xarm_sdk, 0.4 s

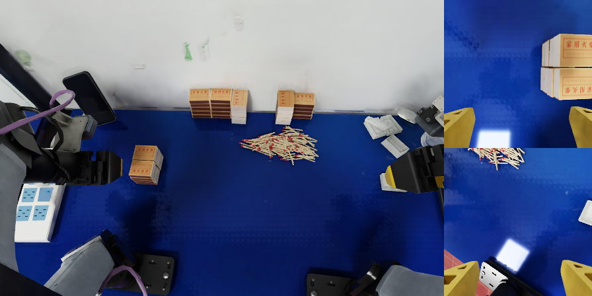R 191 -269 157, 11 49 -86, 28 -85 -45, 64. L 185 307 97, 38 -13 -92, 4 -99 16, 75. Camera -12 -13 619, 45 11 -89, 11 -99 -7
right.set_servo_cartesian([191.4, -269.1, 157.1, -152.7, -13.5, 11.4])
right.set_gripper_position(583)
left.set_servo_cartesian([185.3, 306.7, 97.0, 170.2, -21.7, 5.9])
left.set_gripper_position(687)

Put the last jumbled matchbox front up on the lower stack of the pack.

right.set_servo_cartesian([191.5, -269.1, 157.2, -152.7, -13.5, 11.5])
right.set_gripper_position(589)
left.set_servo_cartesian([181.5, 324.4, 99.9, 161.0, -22.8, 1.1])
left.set_gripper_position(686)
